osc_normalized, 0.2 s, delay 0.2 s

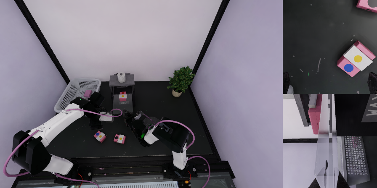R 335 24 149, 86 51 0, 0 0 -100, 8. L 262 168 141, 13 -12 -98, -99 -3 -12, 80. Camera -113 -54 847, 65 -4 -76, -4 -100 2

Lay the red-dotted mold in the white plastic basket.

[-0.002, 0.001, 0.001, 0.000, 0.000, 0.000, 1.00, 0.059, -0.053, 0.089, -0.059, -0.041, 0.212, -0.74]
